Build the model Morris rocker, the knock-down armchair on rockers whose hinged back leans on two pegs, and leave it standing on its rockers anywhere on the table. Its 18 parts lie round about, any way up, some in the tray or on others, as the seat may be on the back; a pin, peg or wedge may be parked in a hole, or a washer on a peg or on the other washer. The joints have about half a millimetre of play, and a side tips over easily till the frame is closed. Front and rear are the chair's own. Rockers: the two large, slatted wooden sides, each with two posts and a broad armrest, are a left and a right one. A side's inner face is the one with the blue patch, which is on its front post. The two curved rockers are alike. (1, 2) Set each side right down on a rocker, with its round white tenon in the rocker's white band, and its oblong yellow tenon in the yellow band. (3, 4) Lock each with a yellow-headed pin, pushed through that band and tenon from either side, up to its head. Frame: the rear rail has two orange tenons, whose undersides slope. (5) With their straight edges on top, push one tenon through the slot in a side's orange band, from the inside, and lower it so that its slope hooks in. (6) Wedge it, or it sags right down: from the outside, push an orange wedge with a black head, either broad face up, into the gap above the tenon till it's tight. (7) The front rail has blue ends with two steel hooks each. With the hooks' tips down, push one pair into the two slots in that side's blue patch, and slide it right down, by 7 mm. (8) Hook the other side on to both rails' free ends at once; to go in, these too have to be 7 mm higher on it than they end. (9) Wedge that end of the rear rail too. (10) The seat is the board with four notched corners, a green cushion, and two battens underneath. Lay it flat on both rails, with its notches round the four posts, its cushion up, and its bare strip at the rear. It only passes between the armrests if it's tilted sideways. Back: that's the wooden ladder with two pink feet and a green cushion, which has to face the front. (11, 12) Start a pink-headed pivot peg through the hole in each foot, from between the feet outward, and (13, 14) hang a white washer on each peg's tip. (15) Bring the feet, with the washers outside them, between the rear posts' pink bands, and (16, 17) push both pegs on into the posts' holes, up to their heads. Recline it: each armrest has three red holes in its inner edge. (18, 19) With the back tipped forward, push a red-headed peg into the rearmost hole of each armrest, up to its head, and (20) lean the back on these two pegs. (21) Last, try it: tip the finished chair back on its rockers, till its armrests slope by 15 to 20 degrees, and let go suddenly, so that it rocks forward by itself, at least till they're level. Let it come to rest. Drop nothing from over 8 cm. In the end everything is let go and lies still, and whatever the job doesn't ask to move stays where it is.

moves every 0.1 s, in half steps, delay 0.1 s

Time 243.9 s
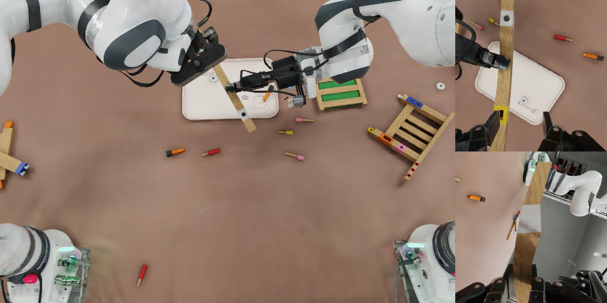C570 R496705367403515480495409458022e612607316 L479686373514597520414522454053e384592282

L548496508500508496500
L546496508500506496500
L544498508500506496500
L544498506500506496500
L544498506500506496500
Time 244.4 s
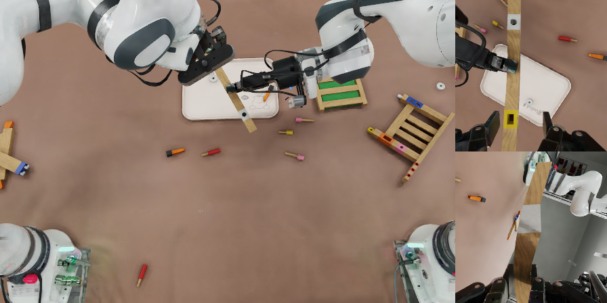C570 R496705367403515480495409458022e612607316 L484686373515597520413522456053e387592283

L538498508500506496500
L532498508500504496500
L528498508
L524498506
L524498506
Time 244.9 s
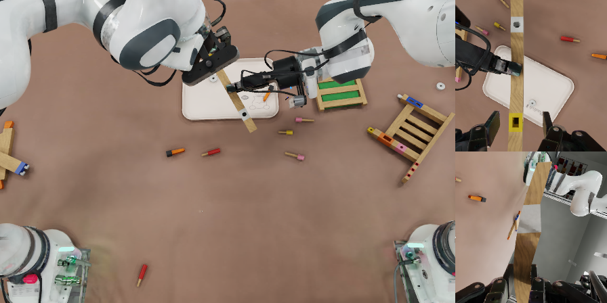C570 R496705367403515480495409458022e612607316 L485686373515597520412522457053e389593283

L524498506
L522500506
L514502508
L506502506
L500500506
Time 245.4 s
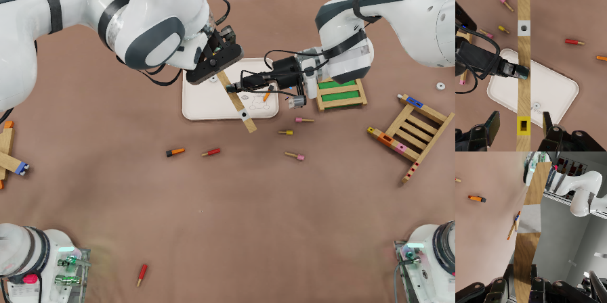C570 R496705367403515480495409458022e612607316 L489686374517597520412524458053e391593283

hold
L496498500
L496498498
L498500496
L498500494
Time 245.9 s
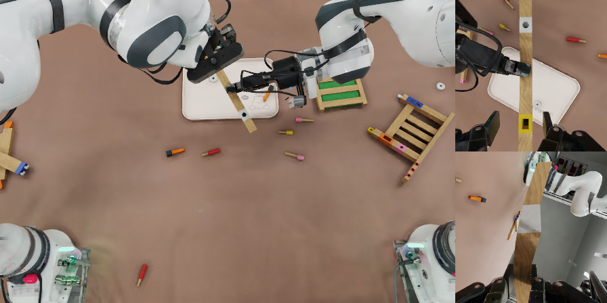C570 R496705367403515480494409458022e612607316 L489686375517597520412524458053e392594283

L498500494
L498500496
L498500496
L498500496
L498506498
L500514500502498500500
L502526502
L504538506504498502500
L506548508
L508550510
L508546510
L508540510
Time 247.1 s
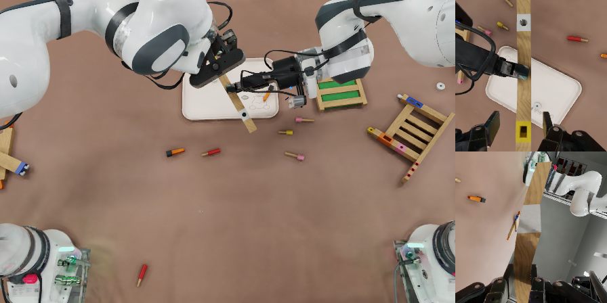C570 R496705367403515480495409458022e612607316 L489692375516596521412524458053e394595283

L506534510
L504530510
L502526510
L502526510
L500526512
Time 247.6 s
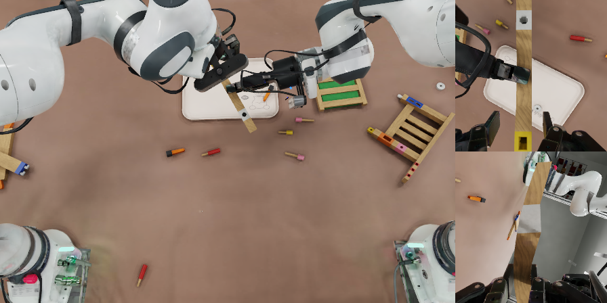C570 R496705367403515480495409458022e612607316 L491696376516596522413524458053e398596283

L500524512
L498522512
L498518510
L498514508
L498512508
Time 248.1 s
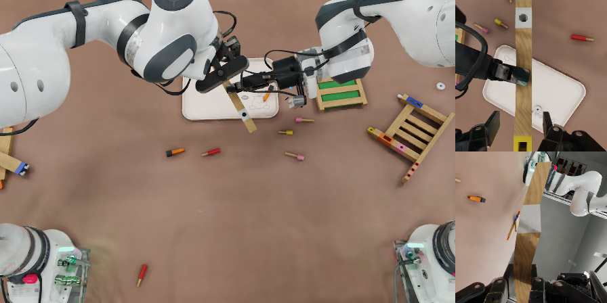C570 R496704367403515480495409458022e612607316 L491698376516596522413524458053e399596284

L498512508
L498510506
L500508502
L500504500
hold
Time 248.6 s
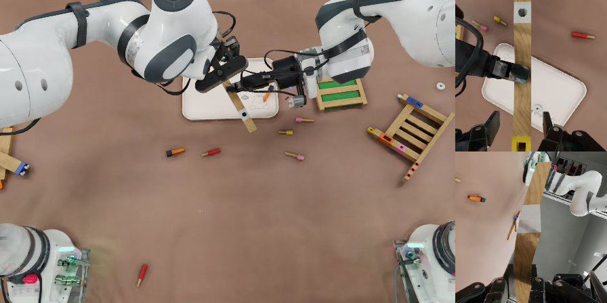C570 R496704367403515480495409458022e612607316 L490699377515596522413524458053e400597284

hold
hold
hold
L500498498500500500460
L500498498500500500460
L500498498500500500460
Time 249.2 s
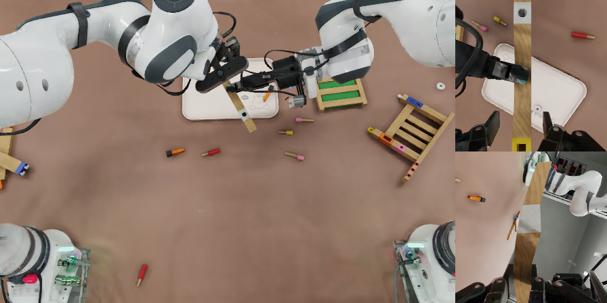C570 R496704367403515480495409458022e612607316 L491699377516596522412524458039e400597284

L500498498500500500461
L500498498500500500475
L500498498500500500479
L500498498500500500479
L500498498500500500479
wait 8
R498500500500500500519
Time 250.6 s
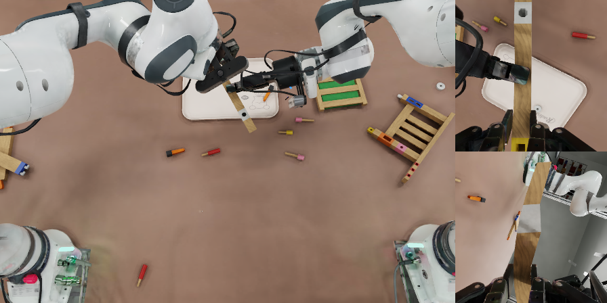C570 R496704367403515480495409458022e612607316 L491699377516596522413524458021e400597284

R498500500500500500519
R498500500500500500519
R498502500500500500513
hold
hold
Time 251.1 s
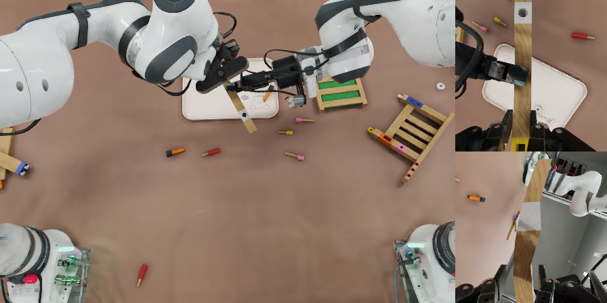C570 R496704367403515480495409458041e612607316 L491699377516596522412524458021e400597284

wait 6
R504502502
R506502502
R510502502
R516500504
R522500504
R526498504
R538494504
R548490504
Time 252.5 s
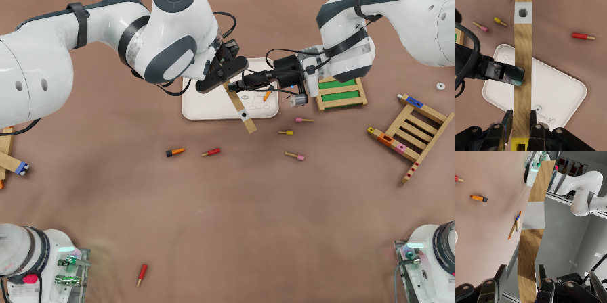C570 R497705368403516480494409458041e612607316 L491699377516596522412524458021e400597284

R556486504
R558484502
R554482498
R546482494
R538480490
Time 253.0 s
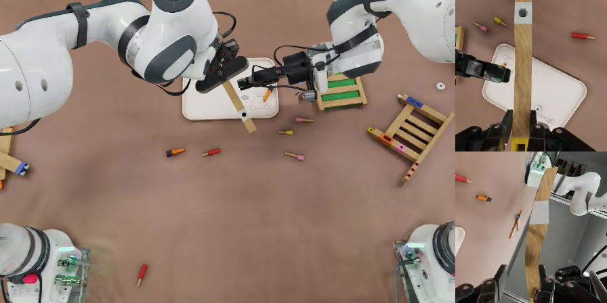C570 R504705371403515480495409459041e614607317 L491699377516596522412524458021e400597284

R534480488
R536480488
R538480490
R540478490
R534480490
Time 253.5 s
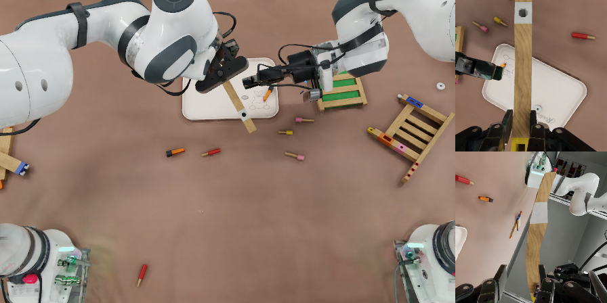C570 R507705372403515479495409459041e615607317 L491699377516596522412524458021e400597284

R528480488
R524482486
R520482486
R520482486
R520482486
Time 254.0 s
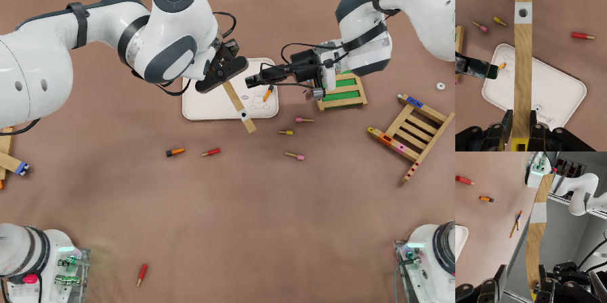C570 R508704372403515479495409459041e616606316 L490699377516596522412524458021e400597284

R518484488
R514488492
R508494494
hold
R496502500
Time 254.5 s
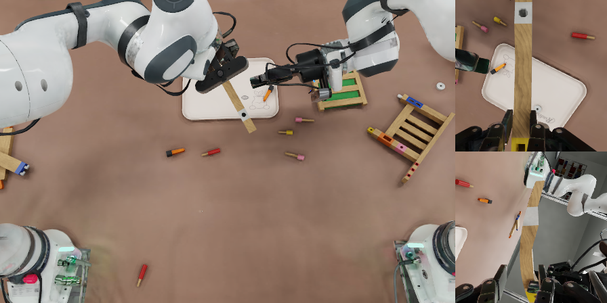C570 R511702370403515480494409458041e617604313 L490699377516596522413524458021e400597284

R494504502
R494504504
R494504504
R494504504
R496504504
R496504506
R496504506
R496504506
R518510502504496502500
R542518500510490502500
R568522496518484502500
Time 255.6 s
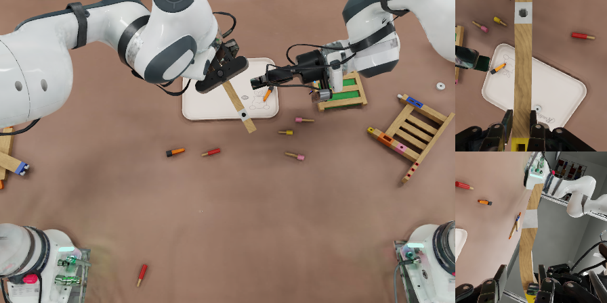C570 R512703369404516478495409458041e618604314 L490699377516596522413524458021e400597284

R586526495522480504500
R588526493524482504500
R590528489524480504500
R590528485526480504500
R590528481526478504500
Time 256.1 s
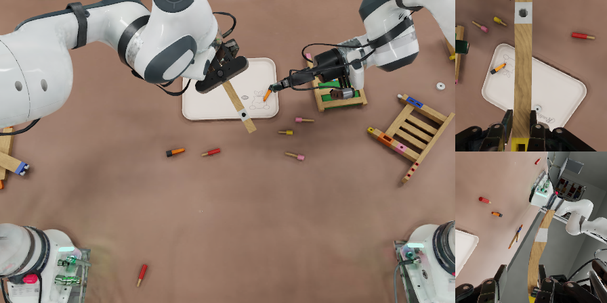C570 R528708368407519468501415447041e623604316 L490699377516596522413524458021e400597284

R592528481528478504500
R594528481528476504500
R594528483528476504500
R594526483528476506500
R592526487526476506500
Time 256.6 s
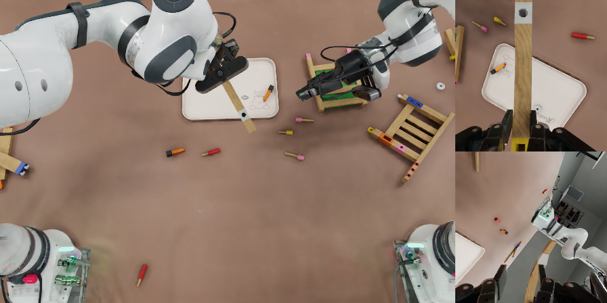C570 R546713365413525458509424436041e627605318 L490699377516596522413524458021e400597284

R592526487526476506500
R592526491526476506488
R590526493528476506488
R590526493528476506488
R590524493528476506500 L500510488498504500490
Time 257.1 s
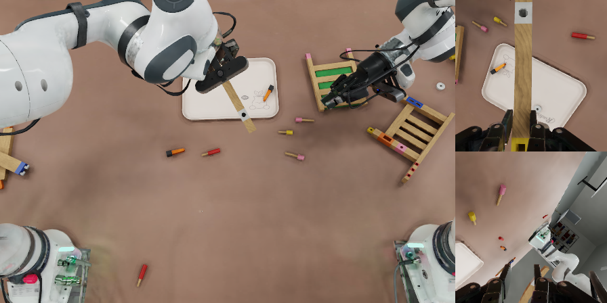C570 R565719361419531450519434428028e631606319 L490699377516596522413524458021e400597284

R590524493526476506500 L502522478496506502490
R592524493526474506500 L502530466494510504490
R592524493526474506500 L504544450490516504490
R592526493526474508500 L506552440488522506490
R592524493526474508500 L508560432486524506490
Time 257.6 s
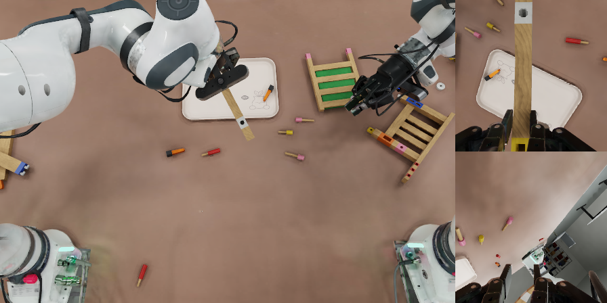C570 R582724359427539444530445422028e635606319 L490704371513597519410520461021e400597284

R592524493526474508500 L508564426484526504490
R592524493526474506500 L508566424484526504490
R592524493526474506500 L507568422482528504490
R592524493526474506500 L505568422482526504490
R592526493526474506500 L502568424482526504490
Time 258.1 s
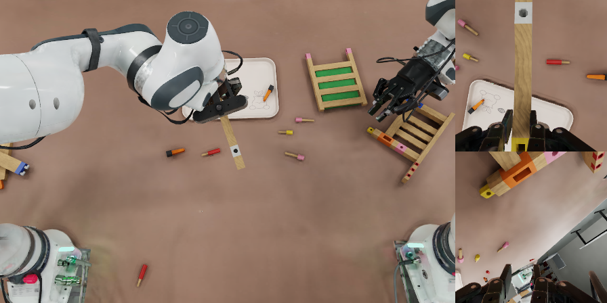C570 R600729356436547439543456421028e638606320 L490714356510599509404512474021e401597282

R592528495526476506500 L502568426482526504490
R592530495526476504500 L500570424482526504490
R592532497528476504500 L498570424482526502490
R592532495528474504500 L498570424482526502490
R592532495528474504500 L494568424482526502490
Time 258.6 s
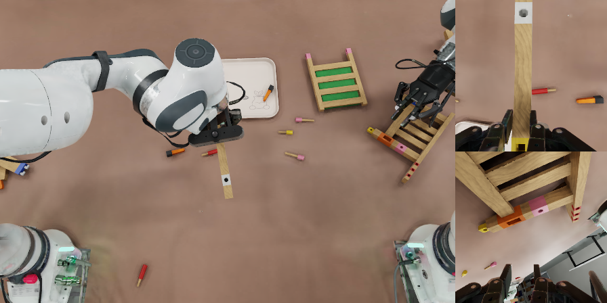C570 R618734354444554437555467423028e641606319 L489724341506600498401505488021e402597281

R594532493528474504500 L492566424480526502490
R594532491528474504500 L490564424480526502490
R592532489528474504500 L488562424480526502490
R588532487526476504500 L486562424480524502490
R584530485526476504500 L484560424480524502490
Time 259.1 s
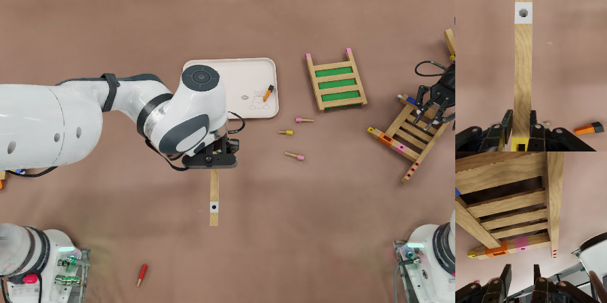C570 R636739353453563438566478428028e644606319 L485734325500599488400501503021e404598280

R572528484524478504500 L482560424478524500490
R562524484522480504500 L481560422478524500490e518512514
R550518486518482504500 L480556432480520500490
R530512488514486504500 L482558440482518498490
R516506490510490504500 L486558452484514498490
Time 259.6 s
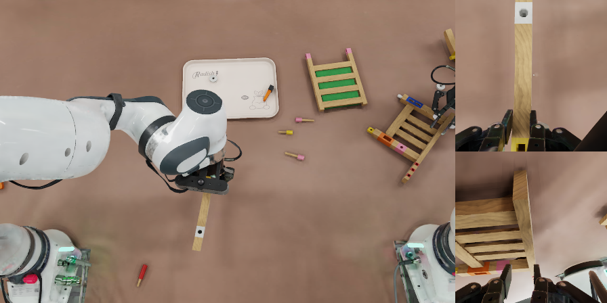C570 R648743352458569441573486433028e646606318 L481742310494598479402498518021e406599280

R506504492508494502500 L494550468486510496490
R502502492506494502500 L502552482490506496490
R502502492506494502500 L508552494492502494490
R502502492506494502500 L510548502494500494490
R502500492506496502500 L512548504496500492490
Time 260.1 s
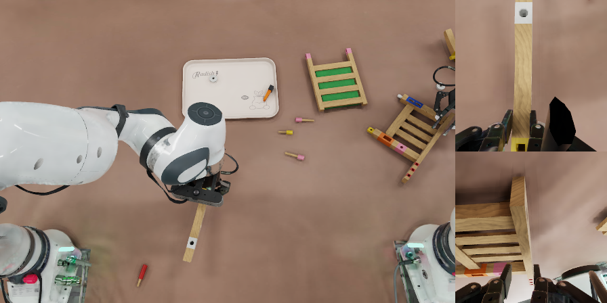C570 R649744351458569441574488434028e646606318 L478748305492596475403498522021e409600281

R500498494 L514546506496500492490
R498494496 L516544506496500492490
R494492500 L514536506496498494490e522518526
R494492502 L514534506496498494490e520518528
R494492502 L516534508496498494490
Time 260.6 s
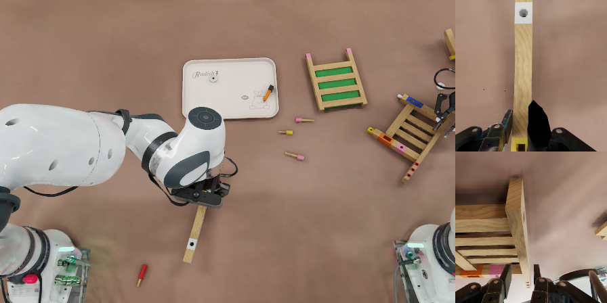C570 R649744351459570442575489435028e646606318 L478752305492596474403498523021e411602282

R496496500 L514532510496498494490
L512532510
L514530508
L516528508498500494490
L516526508498500494490
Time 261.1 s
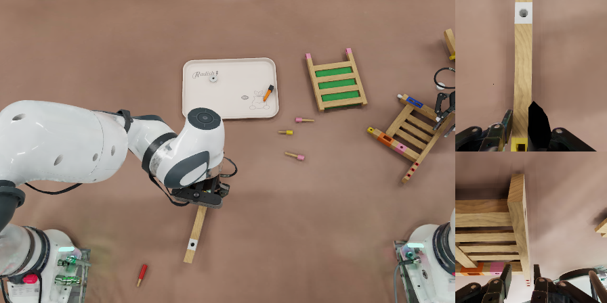C570 R649744350459571442575490435028e646605317 L478754305492596474402498522021e412603283

L516524508498500494490
R498502504 L516522508498500494490
R498502504 L514522508498500494490
R498502504 L514520506496500496490
R498502504 L512516504
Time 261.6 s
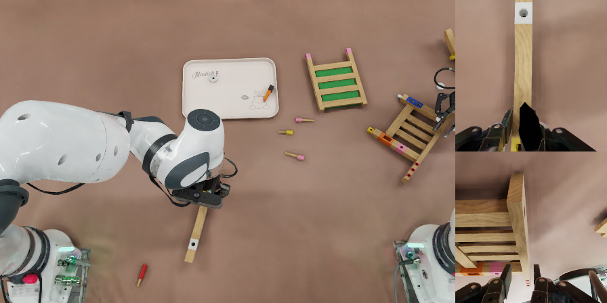C570 R649744350459571442575490435028e646605317 L478756305494596474403500523021e413604284

R498502504 L510508504
R498502504 L508502500
R498502504 L504498498
R498502504
R498502504
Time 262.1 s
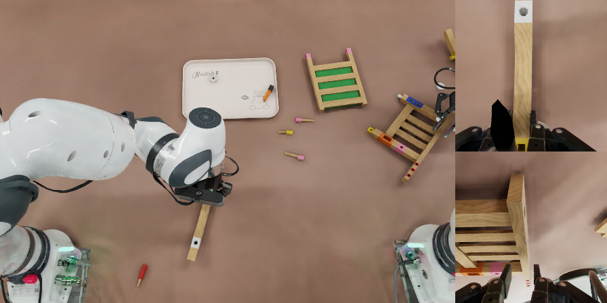C570 R649744350459571442575490435028e646605317 L480757306495596473403501522021e415605285

R498502504 L498498498
L496498498
L496498498
L496498498
L496498498
L496498498
L496498498
L496498498500500500532
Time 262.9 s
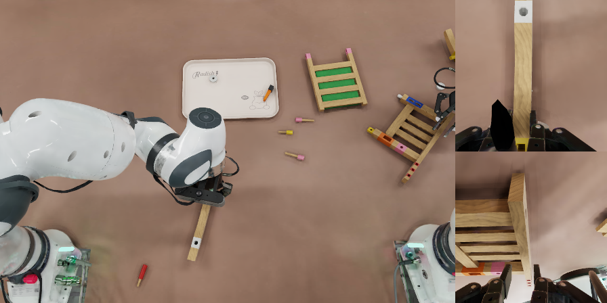C570 R649744350459570442575490434028e646605317 L480757306495596473403501522021e415605285

L496498498500500500532
L496498498500500500532
L496498498500500500525
L496498498500500500514
L496498498
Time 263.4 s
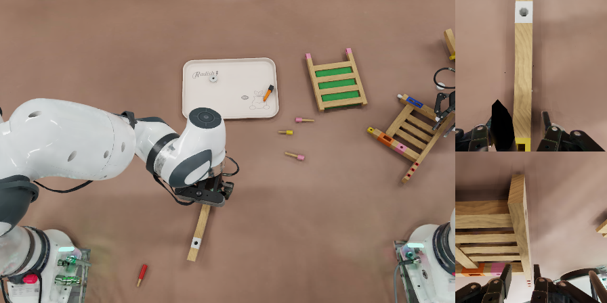C570 R649744351459570442575490434028e646605317 L480757306495596473403501522053e415605285

L496498498
hold
hold
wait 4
L500494502
L500492502
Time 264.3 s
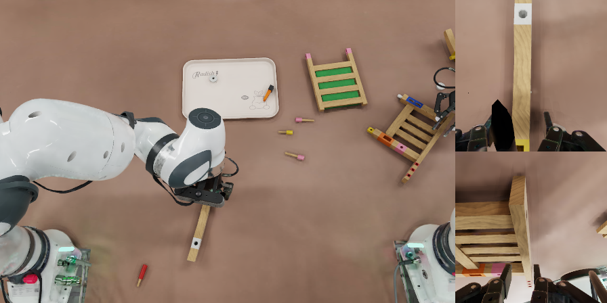C570 R649744351459570442575490434028e646605317 L480757306495596472403501522053e414605285

L500488504
L500484506
L500476508
L498470510
L498460514
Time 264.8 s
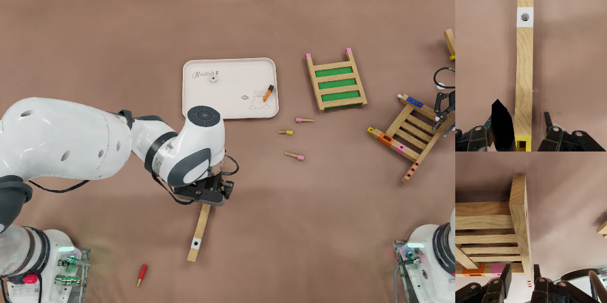C570 R649744351459570442575490434028e646605317 L480754306496596472402502522053e412603285

L498452518
L498450520
L498452522
L496468520504502504500
L496484516506502506500
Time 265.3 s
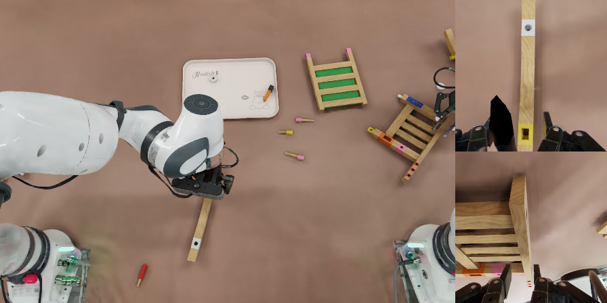C570 R649744351459570442575490434028e646605317 L481745307498596471403504522053e408601284

L496498514506500506500
L494504512506500506500e502504510
L494506512506500506500e502504512
L494506512506500506500
L498504512504498504500
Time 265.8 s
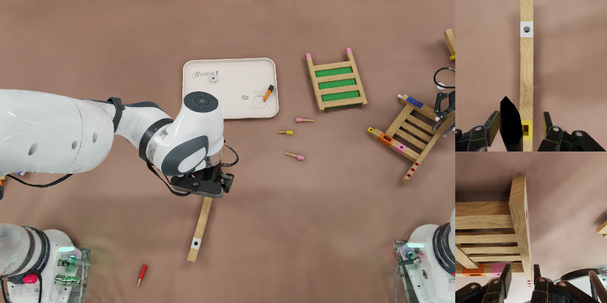C570 R649744351459570442575490434028e646605317 L480744308496596472403503523053e407600284

L500504510
L502502508
L504502504
L506502502
L506502502
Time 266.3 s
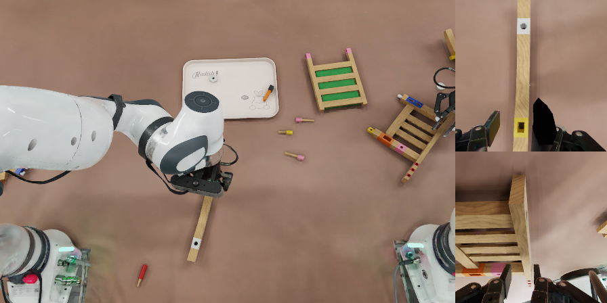C570 R649744351459570442575490434028e646605317 L480745309495596473402501522053e406600285

L506502502
L506502502
L504502502
L504502502
L504502502
L504502502
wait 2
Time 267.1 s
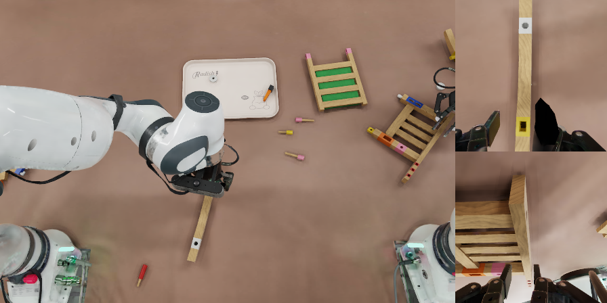C570 R649744351459570442575490434028e646605317 L480744309496596473403502522053e406600285

hold
hold
hold
hold
hold
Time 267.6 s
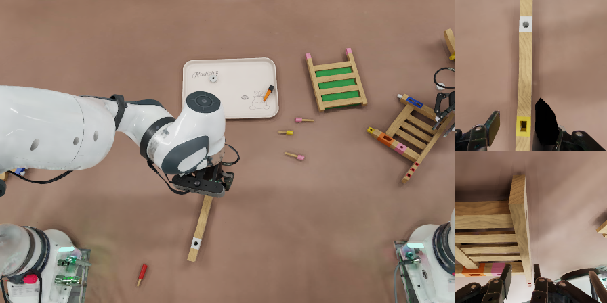C570 R649744351459570442575490434028e646605317 L481745309495596473403501522053e407600285

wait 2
R500502496
R498506494
R496510490
R492516484
R488522480
R486528476
R484534474
R484538476
R486534482
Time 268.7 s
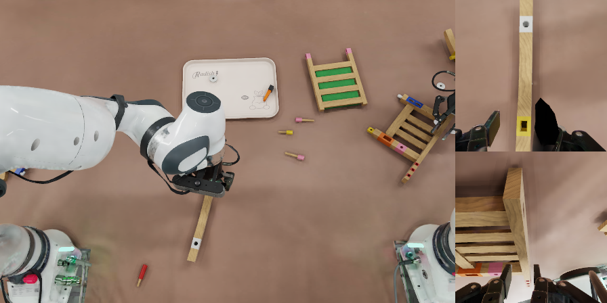C570 R648745348459569441575489435028e646605317 L481745309495596473403501522053e407600285

R486532484
R486532486
R488532486
R488532486
R488532484
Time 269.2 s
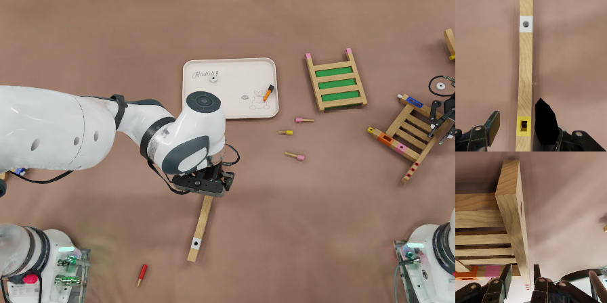C570 R646748346459569441575489434028e646606317 L481745309495596473403501522053e407600285

R488532486
R488530488
R490526490
R492524494
R494522494
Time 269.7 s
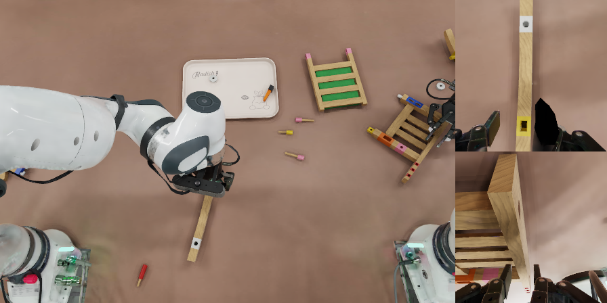C570 R645749345458569441574489434028e646606318 L481745309495596473403501522053e407600285

R494520496
R494520494
R494518494
R494512494
R496506498
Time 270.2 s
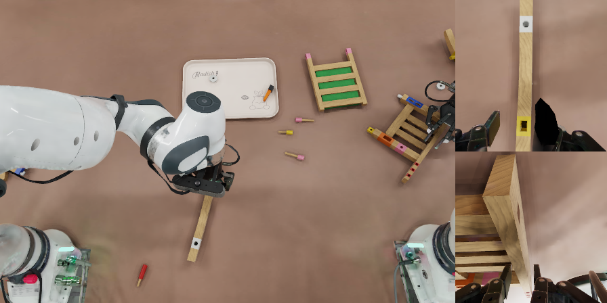C570 R645751344459570442574489434028e645606318 L481745309495596473403501522053e407600285

hold
hold
hold
R504498502
R504498502
